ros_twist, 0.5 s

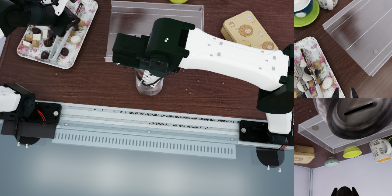R 172 -30 225, 65 -11 -75, 34 93 16, 17. L 259 250 183, 48 -41 -78, -64 -77 0, 15. Camera -166 5 817, 30 1 -95, 9 -100 2

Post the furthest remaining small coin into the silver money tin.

right_twist: {linear: {x: -0.066, y: 0.037, z: -0.050}, angular: {x: -0.16, y: -0.01, z: 0.30}}
right_gripper: {position: 0.012}
left_twist: {linear: {x: 0.002, y: 0.000, z: 0.002}, angular: {x: 0.00, y: -0.01, z: 0.00}}
left_gripper: {position: 0.016}
